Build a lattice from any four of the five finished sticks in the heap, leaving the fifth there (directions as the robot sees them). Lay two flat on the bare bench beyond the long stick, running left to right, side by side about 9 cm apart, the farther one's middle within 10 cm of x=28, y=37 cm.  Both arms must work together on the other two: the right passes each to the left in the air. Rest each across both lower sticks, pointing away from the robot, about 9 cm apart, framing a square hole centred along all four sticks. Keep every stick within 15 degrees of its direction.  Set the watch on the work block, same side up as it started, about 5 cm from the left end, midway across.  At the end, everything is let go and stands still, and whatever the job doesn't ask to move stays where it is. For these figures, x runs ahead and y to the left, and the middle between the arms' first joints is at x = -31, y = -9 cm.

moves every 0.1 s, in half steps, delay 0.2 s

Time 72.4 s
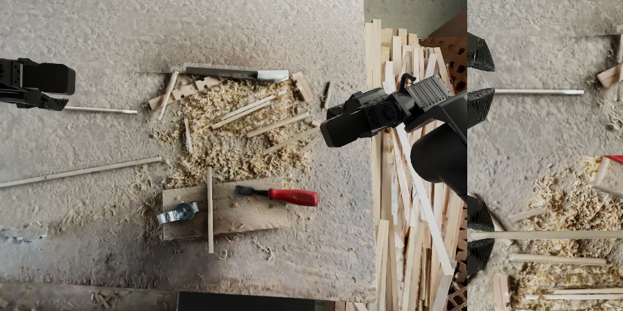C578 R554670306480596518461476589009e609597219 L399662322501597526494526404022e394583221

L651532562509490474500e558542547
L688538565508486470500e578550557
L716540563506484467500e596552560
L739538549502482466500e612550557
L748534530498480467500e625546551
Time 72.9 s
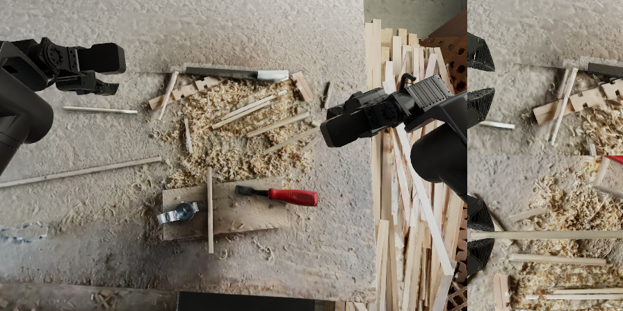C578 R554670306480596518461476589009e609597219 L431668336516593534509533406022e406591230

L752528510494482468500e631538543
L741526486490484474500e632530533
L723520464487486479500e628520521
L698510451486488483500e614514511
L664506447486492488500e597506503
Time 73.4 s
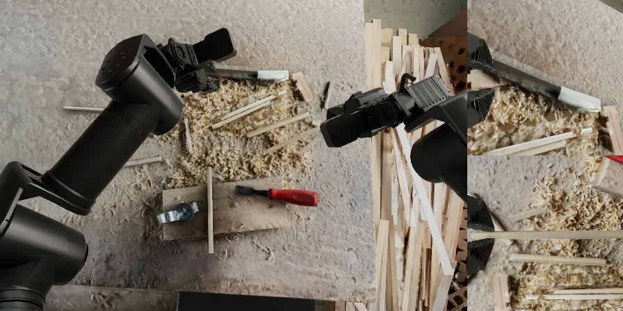C578 R554670306480596518461476589009e609597219 L491677339533588535533523409022e436600241

L621504452489494493500e573502500
L570502470494496495500e542500500
L527500487e516500499
L503502497
hold
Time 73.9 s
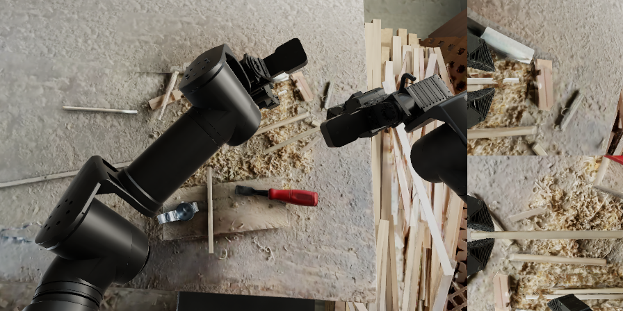C578 R554670306480596518461476589009e609597219 L522678329539588529540513409022e456602242

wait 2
L508512504
L516522510
L516522510
L509512508
L504510507
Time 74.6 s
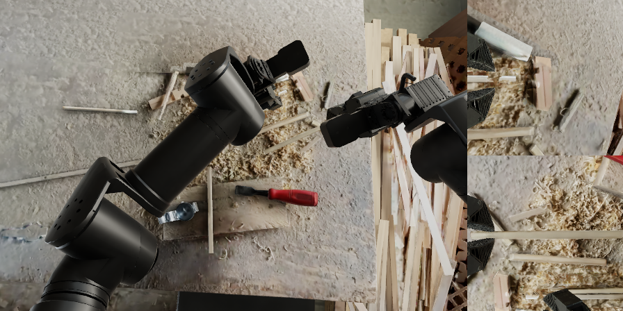C578 R554670306480596518461476589009e609597219 L524681330539588529540512409022e459601242

L506510506e513482509
L506510505e511482509
L500508508
L502506506
L504506501
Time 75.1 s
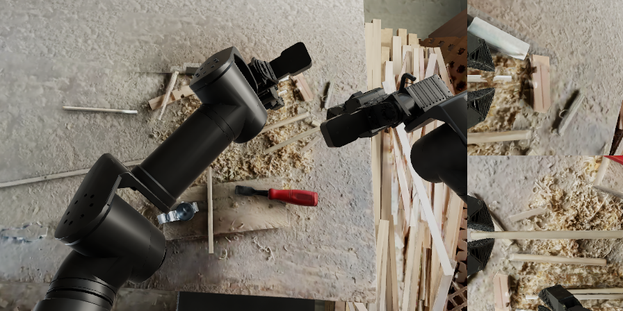C578 R554670306480596518461476589009e609597219 L526685331539588529540512409022e462599244

L503508501
L503510501
L503506501500500500478
L501500502501500502478e504490505
L500500500500502500485
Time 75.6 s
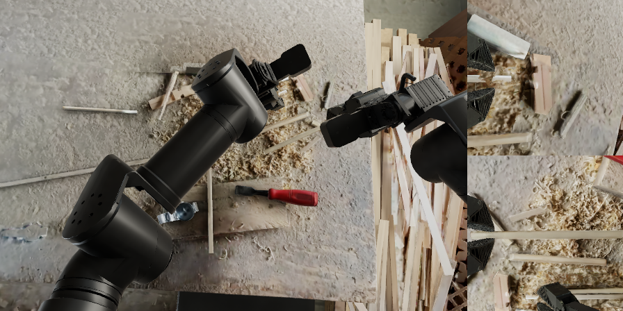C578 R554670306480596518461476589009e609597219 L526687331539588529540512409019e465598244

L494500502501502502492
L493500504501500502493
L496502501500500500493
hold
hold
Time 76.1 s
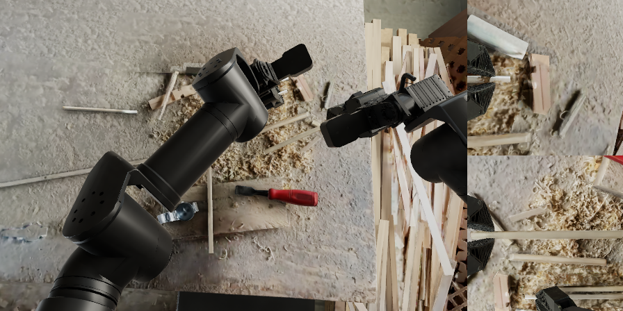C578 R554670306480596518461476589009e609597219 L526687331539588529540513409009e465597244

hold
hold
L500494500
L500488500498498501492
L500470500
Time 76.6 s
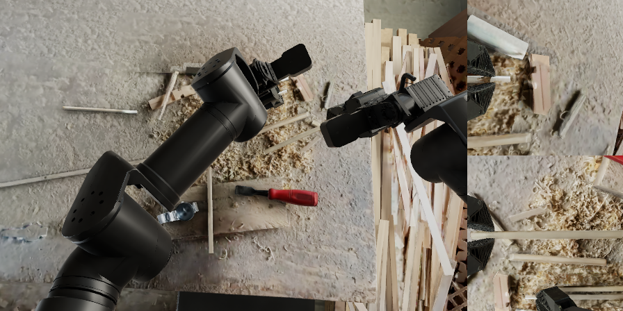C578 R554670306480596518461476589009e609597219 L526687331539588529540513409009e464597244

L506450500
L511438503
L511436503
L511458503
L509480503e492488507
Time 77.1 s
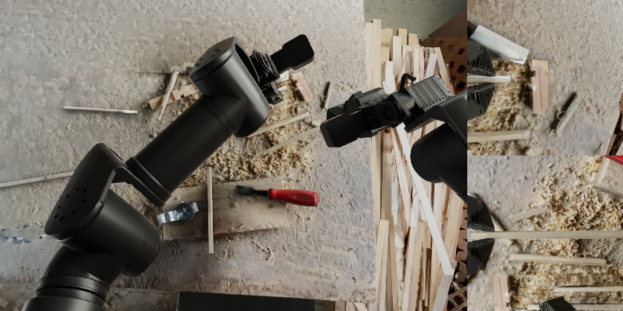C578 R554670306480596518461476589009e609597219 L525679331537588528541512409009e461596246

L506494498e495492506
L501494504
L505494503
L507494502
L506496500
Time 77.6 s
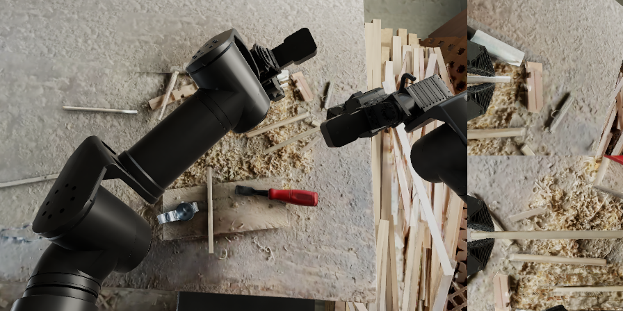C578 R554670306480596518461476589009e609597219 L525675331538588528541512409009e458594247

L504498499
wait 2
L472500492500504500492
L444502482500508500493
L443508484
L448510481498506501492
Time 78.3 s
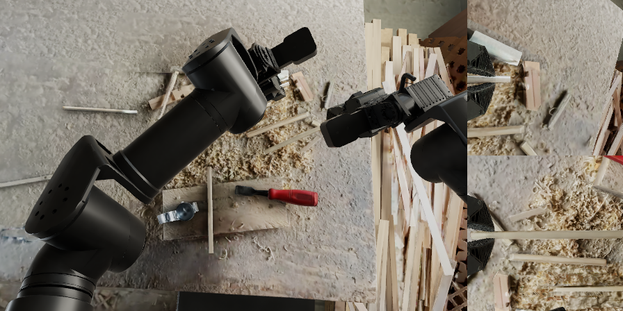C578 R554670306480596518461476589009e609597219 L523674331539587528538512408009e455595247

L444506475498510501492
L420510477499510503493
L449508482498508501493
L450506482498506501493
L442504476498508501492
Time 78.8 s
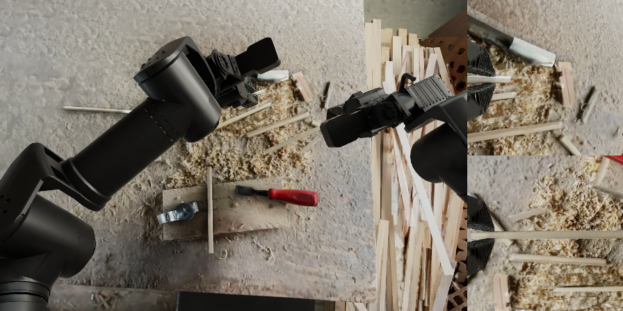C578 R554670306480596518461476589009e609597219 L508675326541588525532512406009e438597244

L421508476498508501492
L447508483498506501492
R492498500 L448508481498506501492
R482496502 L442506476498510501492
R471494503499498498492 L420510477498508501492
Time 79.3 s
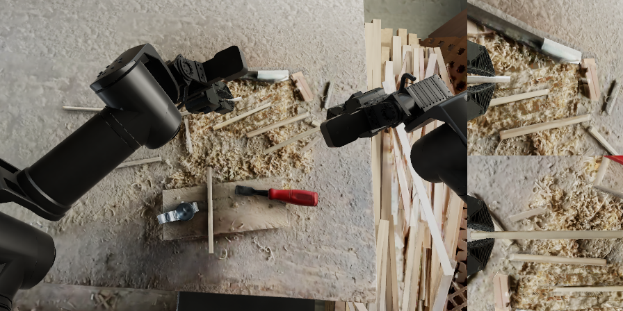C578 R554670306480596517461476589009e608597219 L495675322543588521526510404009e425596240

R476496503 L447508483498506501492
R472494504 L448508481499506503492
R468496506 L440506477498510501492
R458494505 L420508477498508501492
R470496503 L443508484
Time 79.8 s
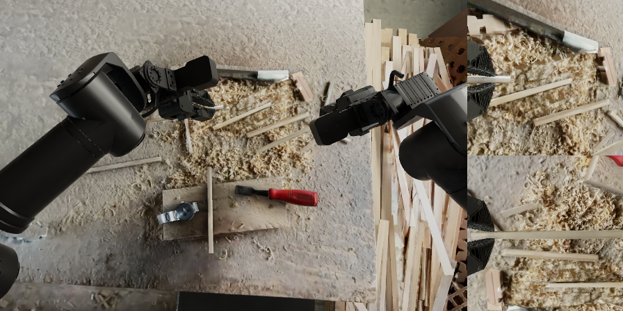C578 R549669306481597517461477589009e606597221 L482675317545588517518509402009e414594235

R474494504 L447508483499506503493
R470494505500498500492 L442506476498510501492
R461494504 L420508477499508503492
R473496502 L440510483
R476496503 L445508484499506503492
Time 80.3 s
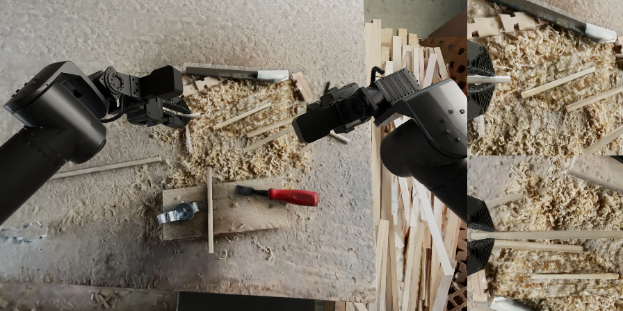C578 R541668307481597517460477589009e601598224 L467676312546588513511509401009e405591230

R472496504 L437508478498510501492
R464494505 L416510478496506501493
R476496503 L440510483
R478496503 L445508484499504503492
R476496503502498499492 L437506478498510501492
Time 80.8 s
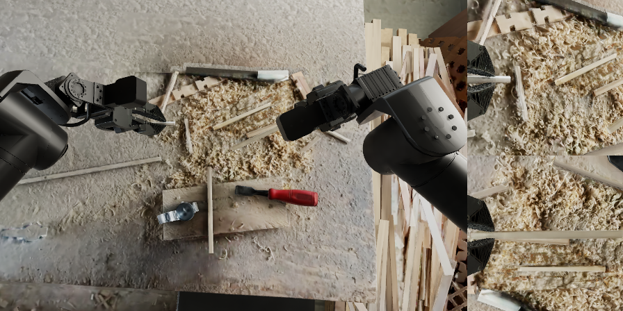C578 R535667308481597517460476589009e597598227 L452676308547588509504507400009e399589225

R468494504 L417510475499508503492
R478496503 L440510483
R478496503 L444512482496504501492
R474496504 L437514478496508501492
R470496505 L426518479499506503492
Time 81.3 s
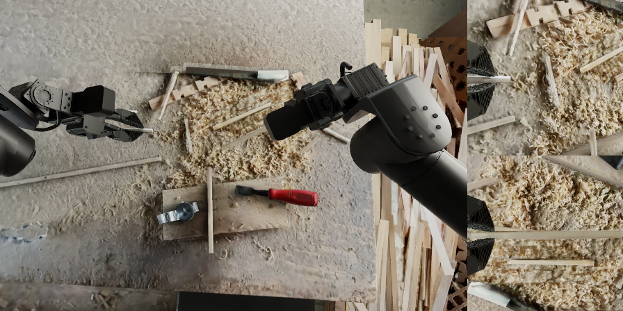C578 R529666308480596518459476588009e593599228 L439677304547588505498507400009e395587221

R468494504 L435532480
R464494505 L442546480
R461494504 L461548483
R464494505500498500492 L477540488
R468494504 L490528495
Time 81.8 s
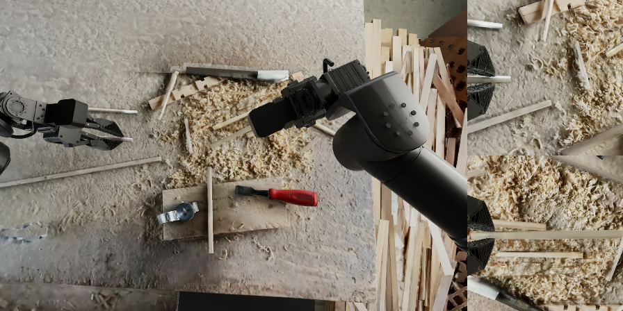C578 R522665309480596518459476588009e588599231 L425683300547588503493507400009e396589221

R470494505 L492520496
R474494504 L495512497498502501515
R476496503 L497508497498502501515
R478496503 L497502499500500500512
R480496502499498498492 L498500501500500500505
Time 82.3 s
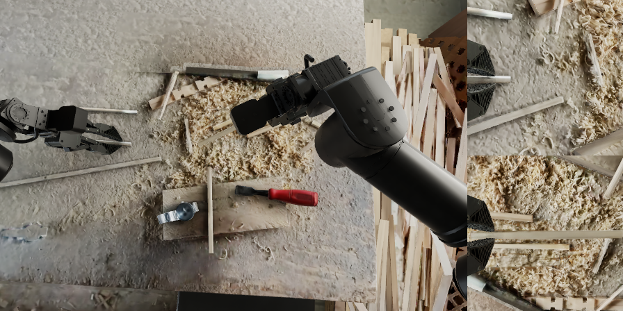C578 R515664310480596517459476588009e583598233 L423688299547588502493506400014e398591222

R484496503 L498484501
R484496503 L500470500
R488498502 L506450498
R492500500 L508444500
R494500502 L509446501
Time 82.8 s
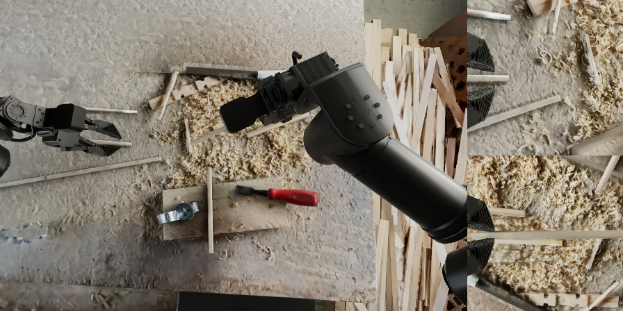C578 R511663311481597517458476588009e579597234 L423684298547588501493505400022e397589221

R496500501 L507460502
Re504488507 L506468500500500500508
R498498501e506486506 L504472499500500500508
R503496503 L504474501502500499506
R499498503 L503480501
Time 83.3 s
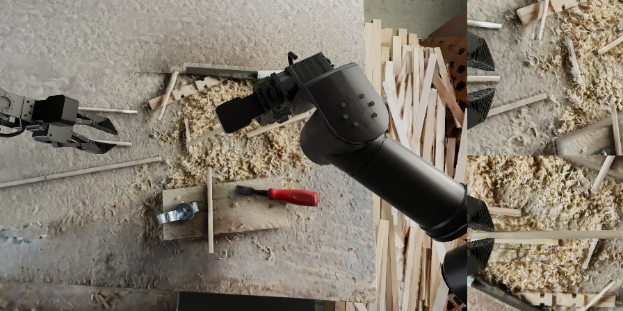C578 R510663311480597516458477588009e579596235 L425674298547588501492505400025e392584218

L503484501
L501486502
L500486500
L500484500
L502484499
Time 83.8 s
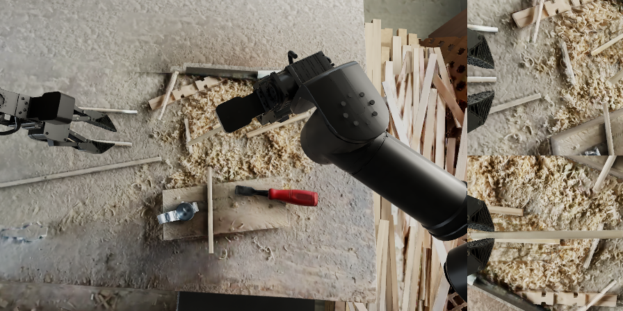C578 R510663311481597517458476587009e579596236 L426670298547588501492506400029e390582217

L501490502
Re506490505 L501496502
Re506490505
R505498503
hold
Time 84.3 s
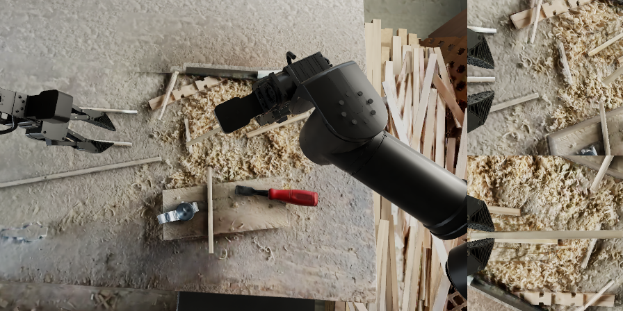C578 R509663311480597517458476587009e579595236 L427668298547588501492506400029e389581216

hold
hold
hold
hold
L507498502502498499500e499500498
L531496511505494494500e496500495
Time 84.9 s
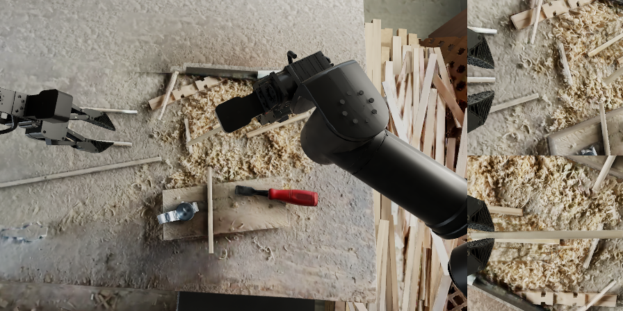C578 R510663311481597517458476587009e579594236 L427668298547588502493506400029e389581216

L560492519509488489500e495504491
L584490522512482484500e493508483
L600484519515478481500e492508480
L606480511514476479500e490508476
L604478499511476482500e490508476
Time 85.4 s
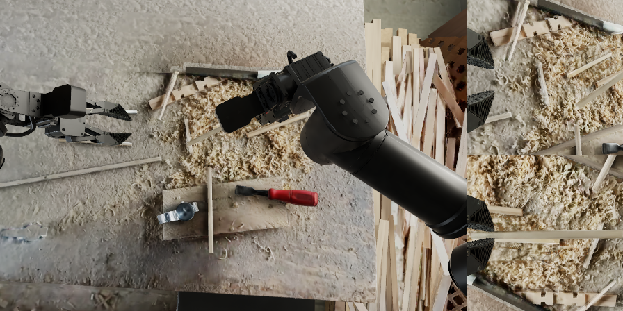C578 R510663311481597517458476587009e579594236 L440665304554583515506514401029e389582214

L598478486508474485500e490506474
L590478472507474489500e490504474
L577484457506478494500e490502474
L563488447503482497500e490502476
L547492443502486499500e492500480
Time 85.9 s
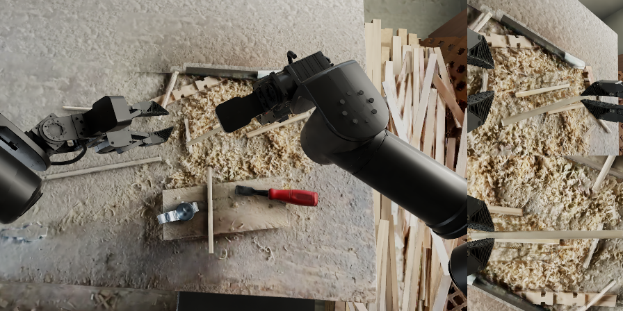C578 R510663311481597517458476587009e579594236 L463659304558573538532522408029e386583208

L536492447503490503500e493500483
L524496457501494504500e496500487
L516496470e498500492
L504500486e499500496
L499502496
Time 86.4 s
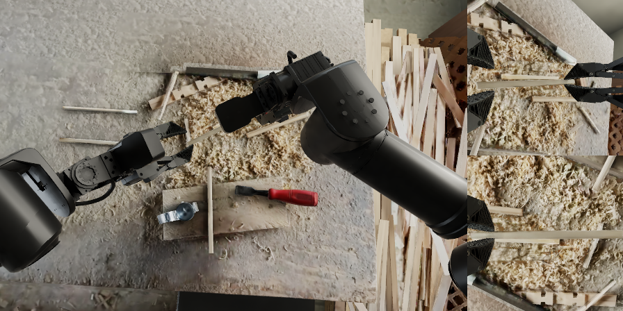C578 R510663311481597517458476587009e579594236 L473656293553572545542524413029e385584204

hold
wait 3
L510516505500498500500
L519530513
L528538515498498501500
L524538518
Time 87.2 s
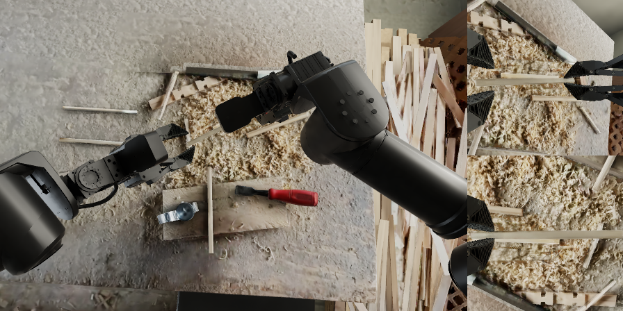C578 R510663311481597517458476587009e579594236 L474658293552572546542525413029e385585204

L519520513
L511514509
L509512510
L508510506500500500471
Re505492503 L503506501500500500471
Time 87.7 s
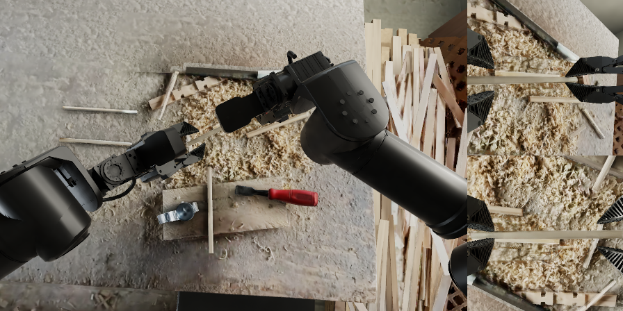C578 R510663311481597517458476587009e579594236 L479664296551572546543524413029e390592208

Re505492503 L500502500500500500480
L500502500500500500491
L500502500500500500491
L500502500500500500491
R500498500500500500516
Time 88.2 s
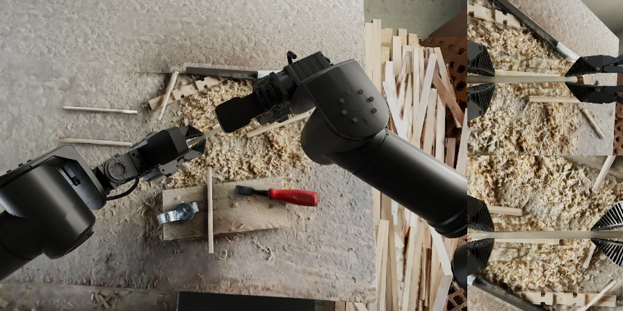C578 R510663311481597517458476587009e580593237 L479665296552572546543524413010e391593208

R500498500500500500516
R500496500500500500513
R501494497500500500506
R503486495
R505482494
R503480497
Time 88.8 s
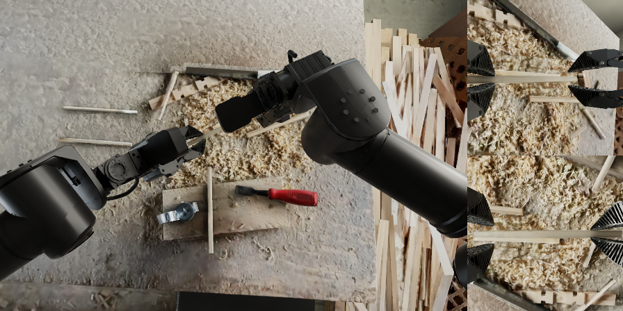C578 R510662311481597517458476587023e580593237 L479665296552572546543524413010e391593208

R504484499
R502486499
R502486499
R502486499e508486506
R502486499e510486505
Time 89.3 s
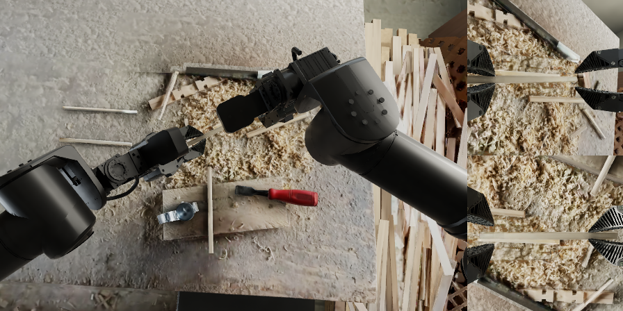C578 R511658310481597517457476587024e582592237 L479665296552572546543524413010e391593208

R504490501
hold
hold
hold
hold
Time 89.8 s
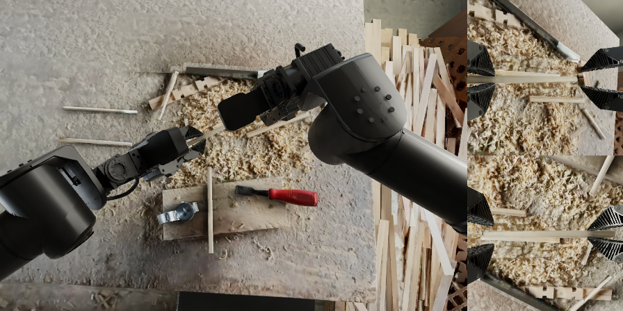C578 R511656310481597517458476587024e583590237 L479665296552572546543524413010e390593208

hold
L471504501499488498491
L444508501497478497491
L424514498497474497491
L424512498497474497491
L427514495496476499491
R507506502 L426514498497476499491
R514510504498500501500 L424514498497474497491
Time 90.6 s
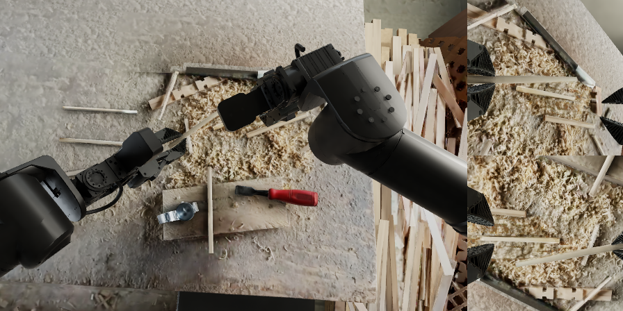C578 R511656310481597517458476587024e583590237 L465667297544572554560521423010e386588202

R518514505496502499500 L424516496495474497491
R525518507 L426512498497474499491
R527520506496502499500 L424512498497474499491
R529520506 L425514496495476497491
R527518506496502499500 L424514498497476497491
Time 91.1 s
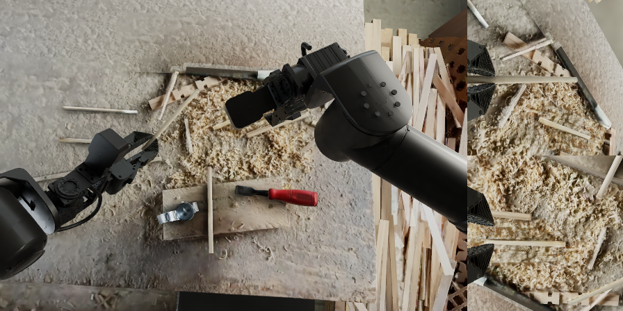C578 R515659310481597515458478588024e584590237 L448670297533572562577518438010e382581197

R527520506496502499500 L422514499497474499491
R527518506496504499500 L425514496496474499491
R525518507 L426512498497474499491
R523518507496502499500 L422512499497474497491
R525518505 L425514496497476497491
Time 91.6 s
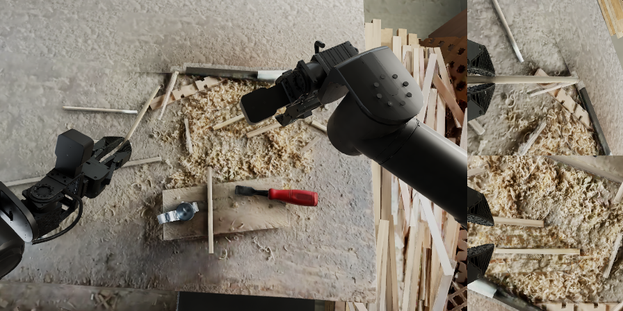C578 R521663311482598512459482589024e586590237 L430672296521572566589514457010e380575195

R523516506497502499500 L425514496497476499491
R521516506497502499500 L425516494496474499491
R523516506496502499500 L427514495496474499491
R520516504 L428516497497476497491
R520518504497502499500 L425522496497478497491
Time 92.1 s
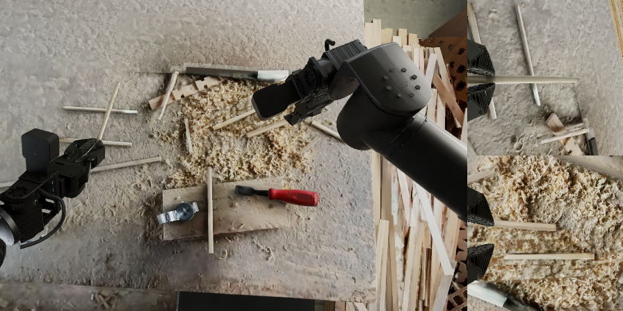C578 R527667313484598509460485590024e586590236 L412675296507573568597511478010e379571193

R518514503 L437520494497482499491
R520516502496502499500 L451530496498490501491
R522518504 L453542498498494501491
R523518506496502499500 L467544495
R520518504 L480534496
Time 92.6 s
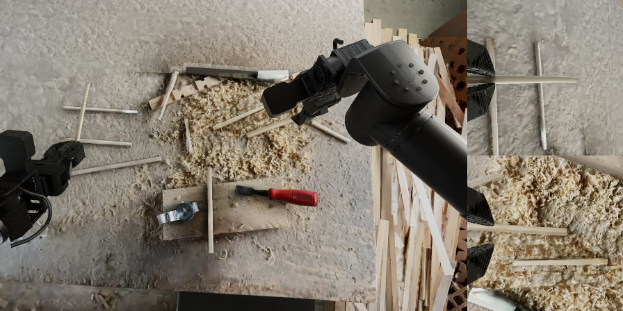C578 R532671313484599507461488591024e586591236 L398681296499574567599509492010e379572193

R518516503497502499500 L491522499
R516514504497502499500 L496516499
R513514502 L500508500500500500514
R513512502497500499500 L500504500500500500514
R511510503 L499500498499500498512
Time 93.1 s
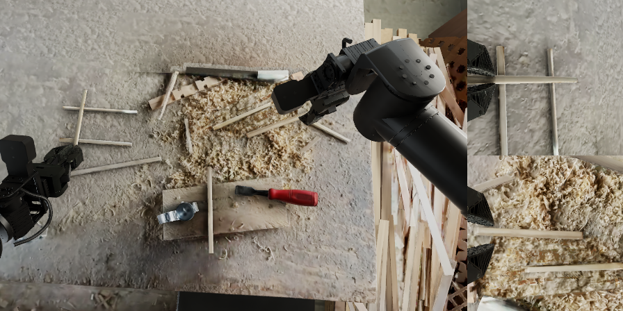C578 R537674314485599504462490592024e585591237 L394687296498575567599509493010e380577193

R509510503497502499500 L500498500499500498506
R507508502 L499484498
R505506503 L499470498
R503504501 L506452494
R503504501498500501500 L512446492
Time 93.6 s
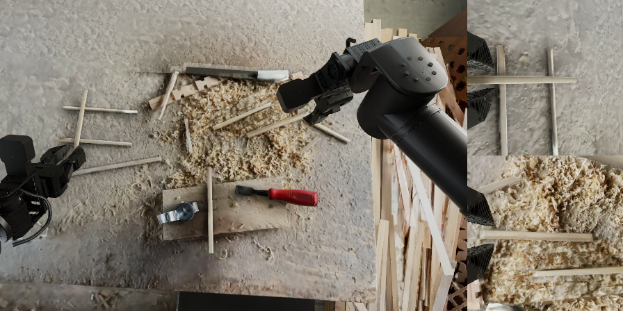C578 R540677315486599503463492593024e584591237 L394686296498575566599508493023e379576193

Re495492506 L512450492
R501502502 L510466493
L508474493500500500506
L506478492500500500506
L506480492500502500505
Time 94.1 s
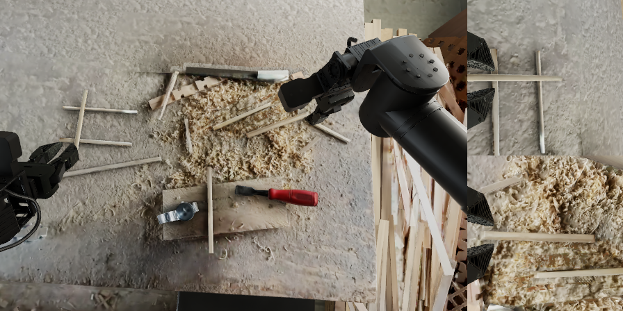C578 R541677315486599502463493593024e583590238 L396675294498574567599509493024e378565193

L504484492
L505488494
L505490496
R500502500 L505490496
L503488497
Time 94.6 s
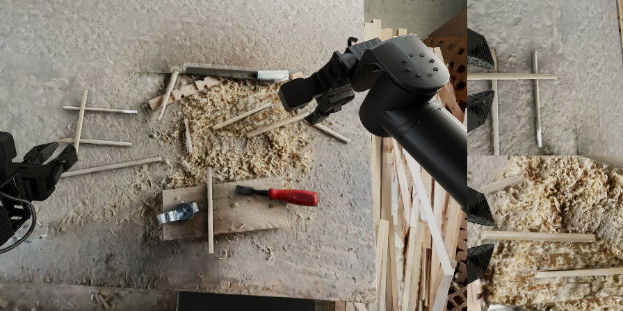C578 R541677315486599502463493593024e583590238 L397671293498574567599509493029e378560193

L503486497
L502490499
L502496499
hold
hold
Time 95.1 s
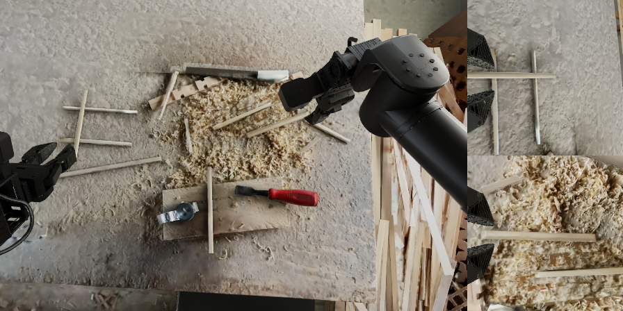C578 R541678315486599502463493593024e583590238 L397668293498574567599509493029e378557193

R497514499500502500500
R494526500
R493532498497504499500
R495520497
R496514499
R498514501
